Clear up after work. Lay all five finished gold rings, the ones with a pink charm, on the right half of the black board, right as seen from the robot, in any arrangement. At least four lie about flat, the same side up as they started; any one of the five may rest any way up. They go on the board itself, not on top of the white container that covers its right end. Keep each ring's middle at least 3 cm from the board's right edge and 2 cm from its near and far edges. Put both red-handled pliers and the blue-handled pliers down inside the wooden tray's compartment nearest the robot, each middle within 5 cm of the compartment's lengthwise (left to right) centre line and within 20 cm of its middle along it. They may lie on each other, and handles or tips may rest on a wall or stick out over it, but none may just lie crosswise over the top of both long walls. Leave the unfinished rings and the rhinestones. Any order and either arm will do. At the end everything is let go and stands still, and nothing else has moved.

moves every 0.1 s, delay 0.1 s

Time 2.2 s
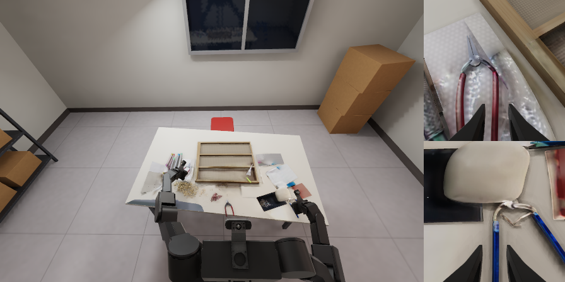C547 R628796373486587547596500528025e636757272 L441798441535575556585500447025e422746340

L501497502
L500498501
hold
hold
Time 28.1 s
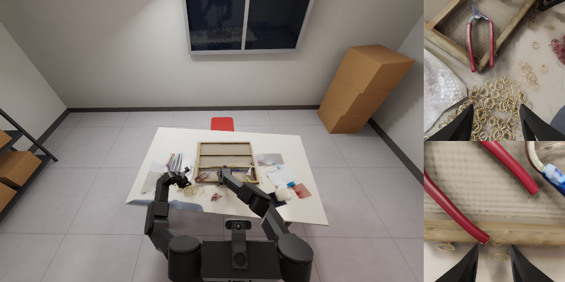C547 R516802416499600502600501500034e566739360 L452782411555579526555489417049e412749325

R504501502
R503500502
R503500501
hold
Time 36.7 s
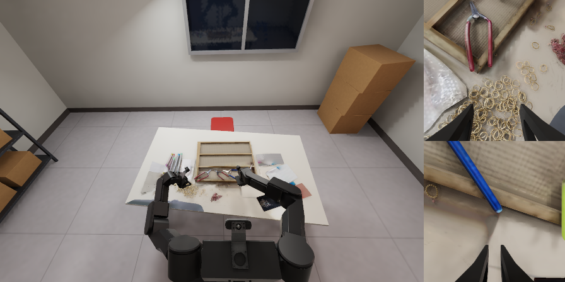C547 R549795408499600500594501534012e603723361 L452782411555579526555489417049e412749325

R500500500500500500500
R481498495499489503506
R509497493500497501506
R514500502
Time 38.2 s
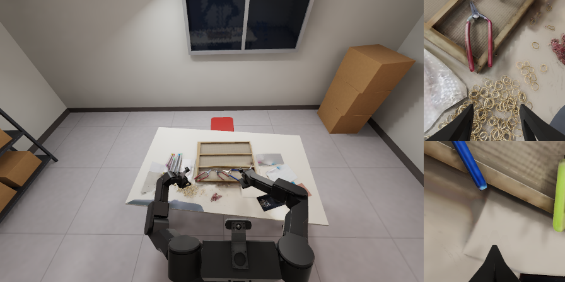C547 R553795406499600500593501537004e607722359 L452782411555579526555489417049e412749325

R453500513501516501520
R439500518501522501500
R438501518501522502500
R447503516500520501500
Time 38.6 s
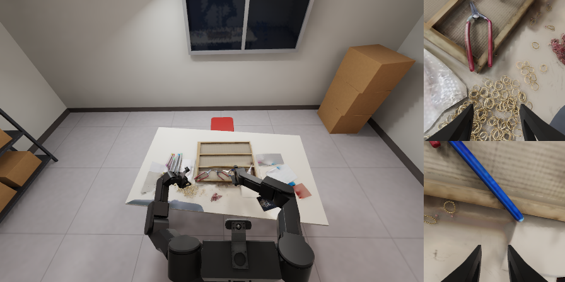C547 R536794412500600503599499514027e592724364 L452782411555579526555489417049e412749325

R475512511499513500500e460503504
R494521508499506500500
R506519507499503499500
R505517504498503499500
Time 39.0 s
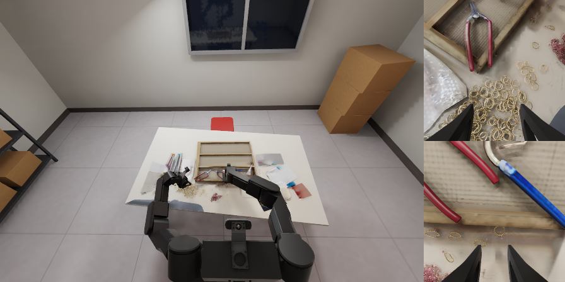C547 R524797416499600504600501501027e576725366 L452782411555579526555489417049e412749325

R497515498
R494512496
R497509496
R499508496
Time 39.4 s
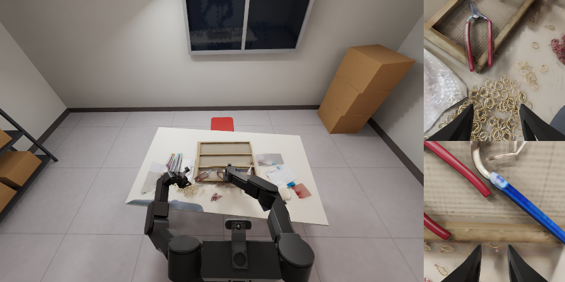C547 R525799418500600504600500500027e574726366 L452782411555579526555489417049e412749325

R499508496
R499507496
R498507495
R498506496
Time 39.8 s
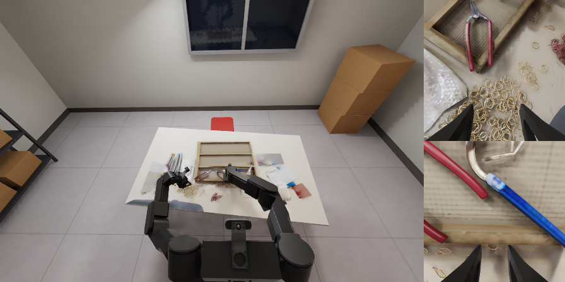C547 R525800418500600503600500499027e574726366 L452782411555579526555489417049e412749325

R498503498
hold
hold
hold
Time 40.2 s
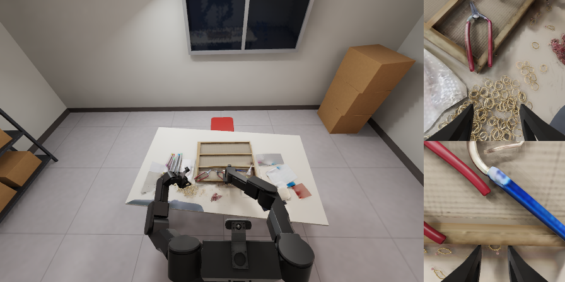C547 R525801417499600502600501499027e574727366 L452782411555579526555489417049e412749325

R500502501
R501505501
R501507500
R502508498
R502506498
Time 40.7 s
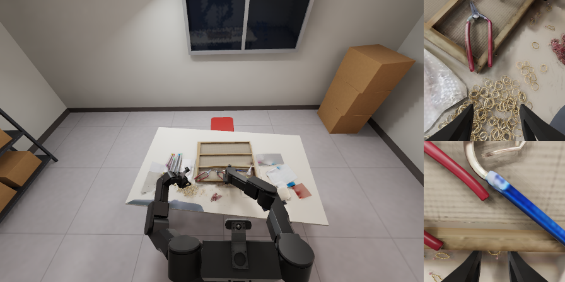C547 R525803417499600502600501499027e573727366 L452782411555579526555489417049e412749325

R501504499
R502504498
R503505498
R503505498500500499495
R503505498500500499495
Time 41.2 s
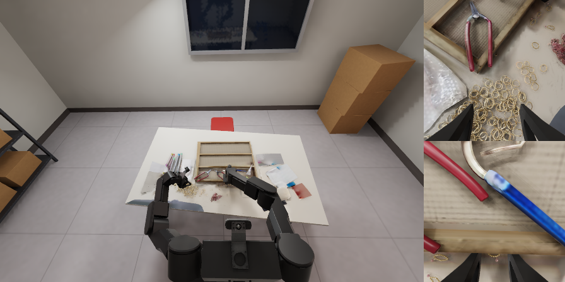C547 R525803417499600502600501499027e573728365 L452782411555579526555489417049e412749325

R502505498500500499492
R501505498500499500492
R501505497500499500492
R501504496500499500492
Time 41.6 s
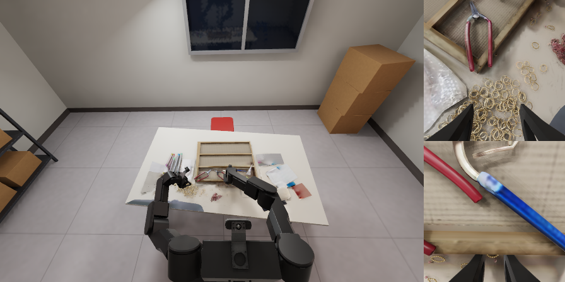C547 R526803418500600502600500498018e573728365 L452782411555579526555489417049e412749325

R501503496500499500493
R500504496500498500494
R499504496500498500495
R499504496500498500495
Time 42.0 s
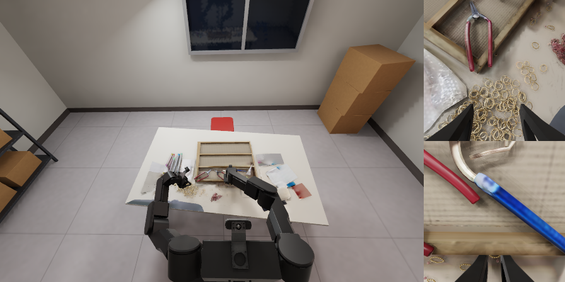C547 R526803418500600502600500497012e573728365 L452782411555579526555489417049e412749325

R499503496500498500495
R499503496500498500506
R499504496
R499504496
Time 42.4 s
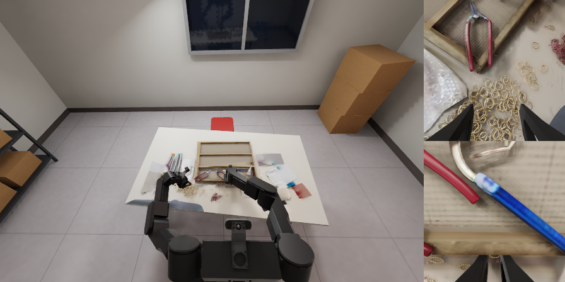C547 R526803418500600502600500497012e573728365 L452782411555579526555489417049e412749325

R499504496
R499504496
R499504496
R499503496
R499504496
R499496496
R499489496
R504475496500496500500
R515463499501495499500
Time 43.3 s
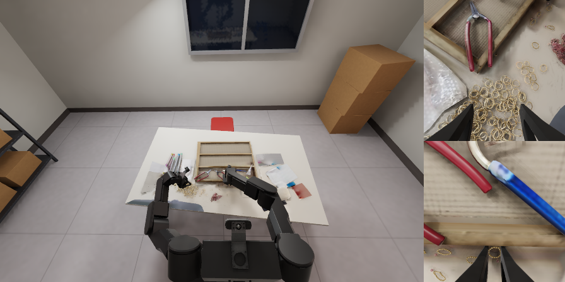C547 R524802415499600500600501499013e576727365 L452782411555579526555489417049e412749325

R542467498504484499500
R558477493505473500500
R573492481503471498500
R572496478502472497500
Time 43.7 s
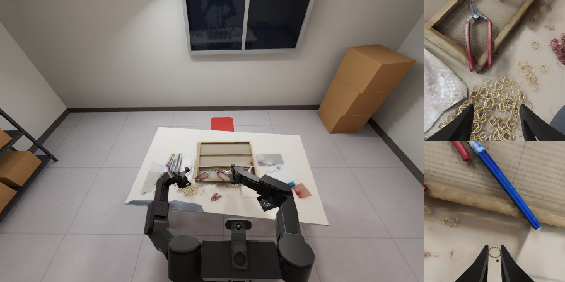C547 R538794412497600501597503524013e594722364 L452782411555579526555489417049e412749325

R564493477501470498500
R564491479502470499500
R569490483503472499500
R572491481502473498500
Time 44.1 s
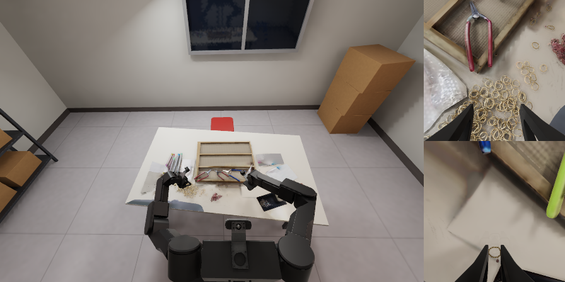C547 R562794402496600500577504563013e619716354 L452782411555579526555489417049e412749325

R570492481502473497500
R568492481502473498500
R558497485502479498500
R550503490502486497500
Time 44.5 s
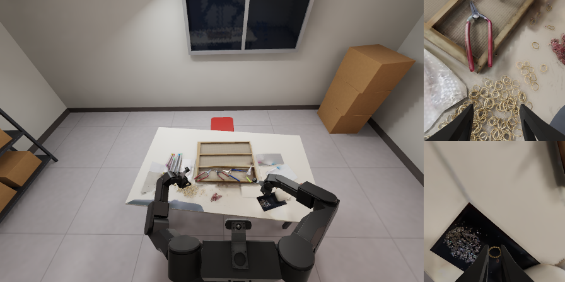C547 R586793393495600500545502589013e634708344 L452782411555579526555489417049e412749325

R531510496501494497500
R519513500
R513512500
R511512495
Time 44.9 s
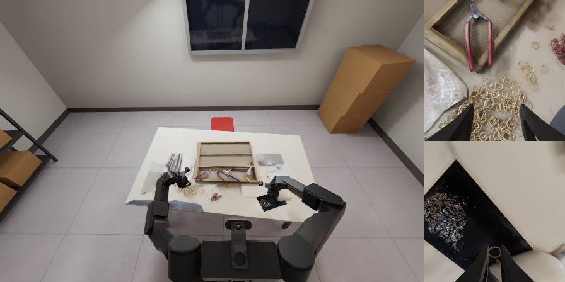C547 R595796392496600502537500593013e638707340 L452782411555579526555489417049e412749325

R508510494
R507508496
R507505497
R506505497
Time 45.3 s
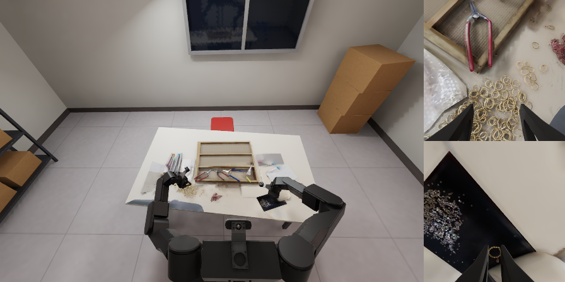C547 R596798392496600502538500593013e638708340 L452782411555579526555489417049e412749325

R505504496
R505504496
R505504497
R505504496
R504503497
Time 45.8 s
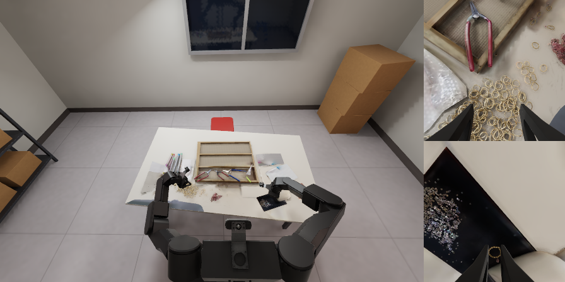C547 R597799391497600501538500593013e638708340 L452782411555579526555489417049e412749325

R503501498
hold
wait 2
R501502500
R501505500
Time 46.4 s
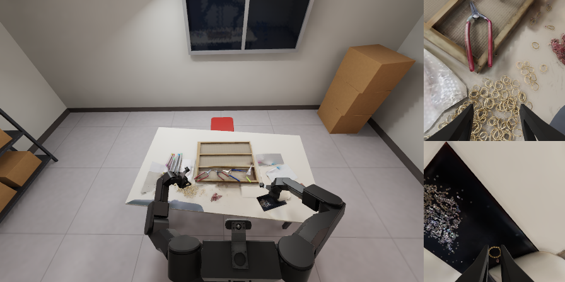C547 R597799391498600501537500593013e638708340 L452782411555579526555489417049e412749325

R500507500
R501507500
R500505500
R498503501
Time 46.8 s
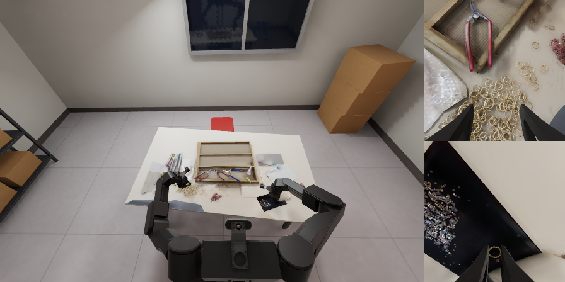C547 R598801391498600501538500593013e638709340 L452782411555579526555489417049e412749325

R497502501500499501514
R497501501500499501506
R497501501
R497501501
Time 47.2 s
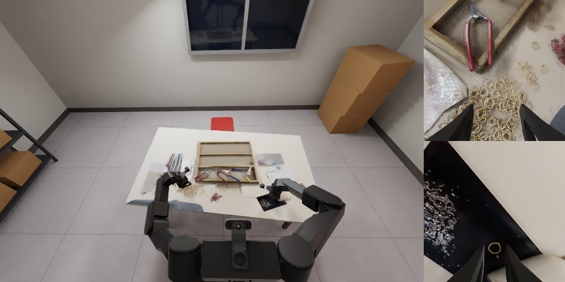C547 R598802391497600501538500593020e638709340 L452782411555579526555489417049e412749325

R497501501
R498500500
hold
hold
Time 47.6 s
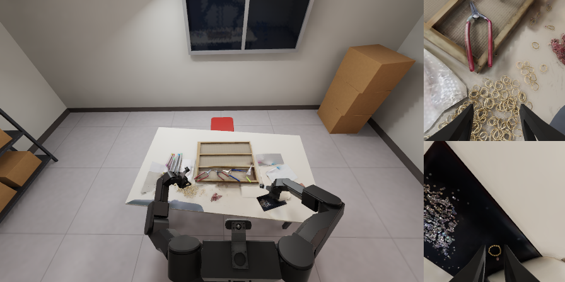C547 R598802391497600501537500593019e637709340 L452782411555579526555489417049e412749325

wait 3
R500498500
R500496500
R500488501
R500479501
R483472505501504501506
R471467510503508501506
R448475513503509502500
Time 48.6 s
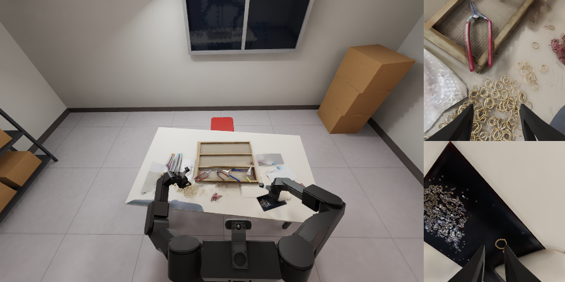C547 R596798390499600499543502590022e637708341 L452782411555579526555489417049e412749325

R430485513502510502500
R418490513502509503500
R421493509502510503500e463522526
R428497505500512502500e461524523
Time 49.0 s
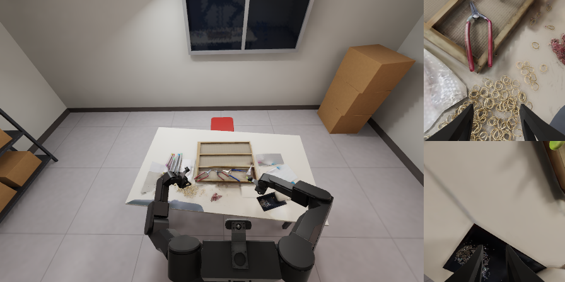C547 R573793396500600502560498580023e627711349 L452782411555579526555489417049e412749325

R428500504499512503500
R427497507500512503500
R431496510501513502500
R435498510500514501500
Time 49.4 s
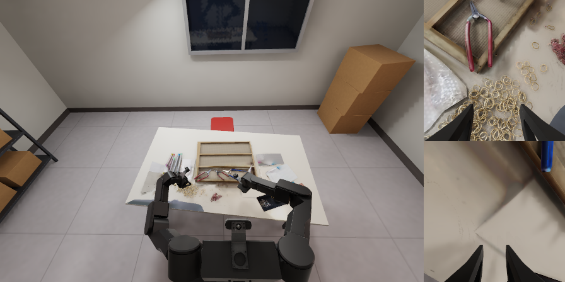C547 R546793399500600502574499567023e609719359 L452782411555579526555489417049e412749325

R435500510499515501500
R434500511500515502500
R435499511500515502500e433499512
R451506508499512501500e444498508
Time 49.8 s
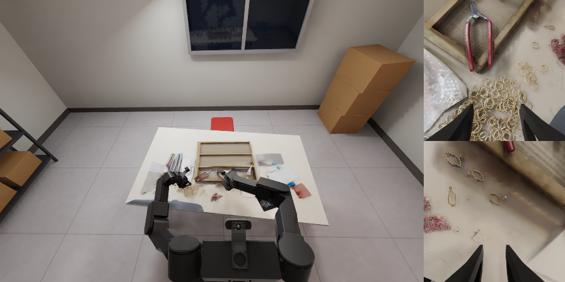C547 R520793402498600502587500550023e587724365 L452782411555579526555489417049e412749325

R467510511501508498500
R487512512501506498500
R499516509500503499500
R502516502
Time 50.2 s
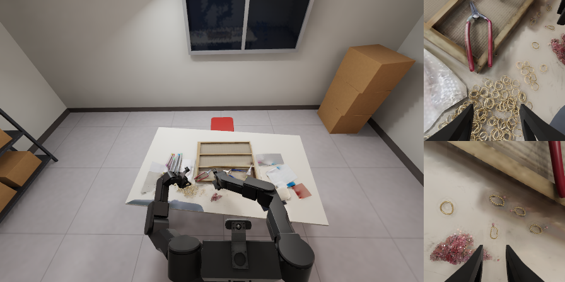C547 R507797405498600503591500542023e570725367 L452782411555579526555489417049e412749325

R500513499
R496506499
R495503500e492495502
R498503500e495494502
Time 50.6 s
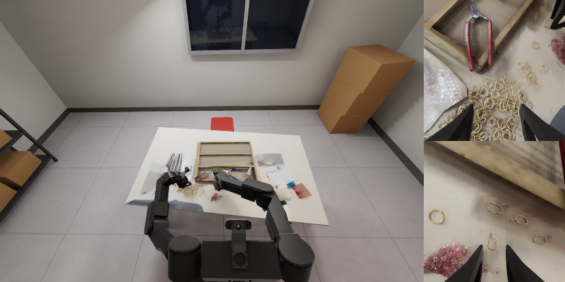C547 R507801405498600502591501541023e569726366 L452782411555579526555489417049e412749325

R502498504
R501493506
R500493506
R500493506
R500494505
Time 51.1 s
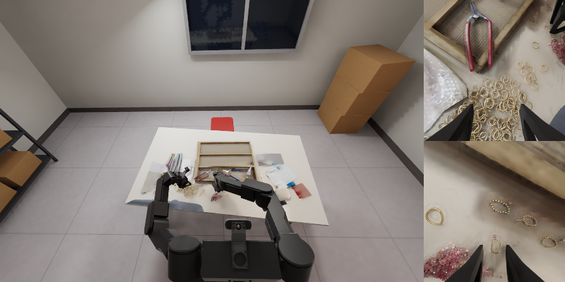C547 R507803404499600501591501541024e568726366 L452782411555579526555489417049e412749325

R500496503
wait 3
R500502500
R500504500
R501506499
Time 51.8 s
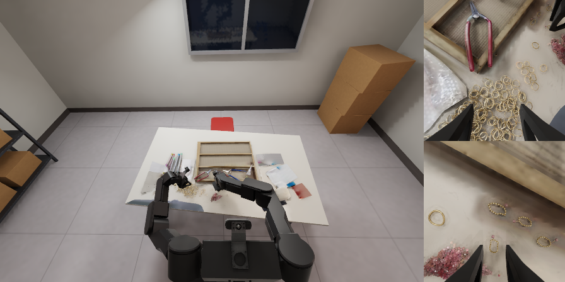C547 R507802405499600502591500541024e568725366 L452782411555579526555489417049e412749325

R501508498
R501508496
R501508496
R501509495
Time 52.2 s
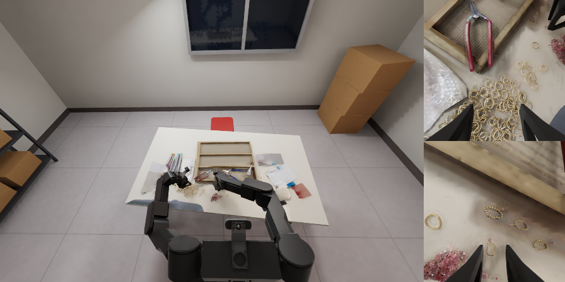C547 R507802406499600503591500541024e568725366 L452782411555579526555489417049e412749325

R502509494
R502509493499500499495
R501509493499500499495
R500509493498500500492
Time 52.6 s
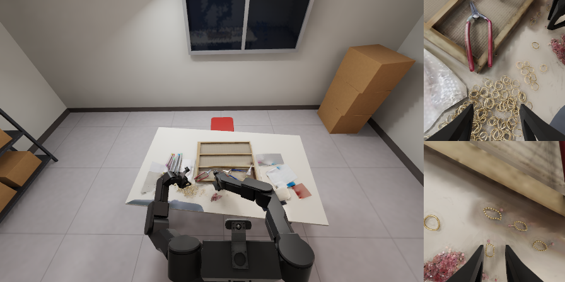C547 R507802406499600503591500541021e568725366 L452782411555579526555489417049e412749325

R500508493498500500492
R500508494499500500492
R500506495499500500494
R500506495499500500495
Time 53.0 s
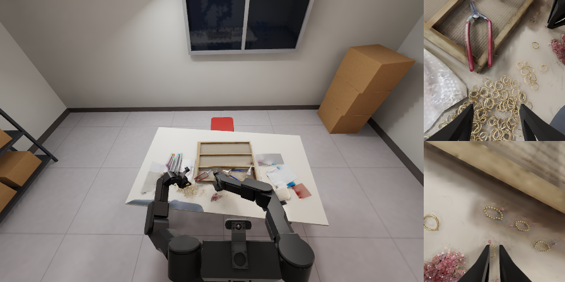C547 R507803406499600503591500541008e567726366 L452782411555579526555489417049e412749325

R501506495499500500495
R501506495
R502506495
R501506495
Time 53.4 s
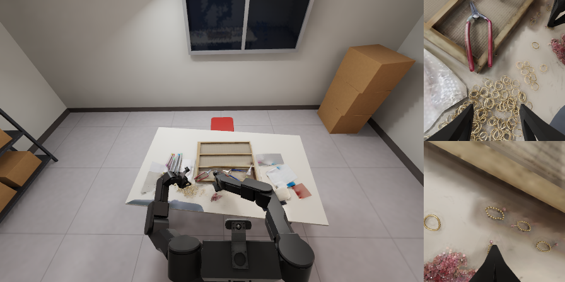C547 R507803406499600503591500541000e567726366 L452782411555579526555489417049e412749325

R501506495
R501505496
R501506495
R501506496
R502506495
R502506496
R501506495
R502505495
R502506495
R501502496
R499498497
R499496498
R498493499
R497493499500500501525
R497494501500500501525
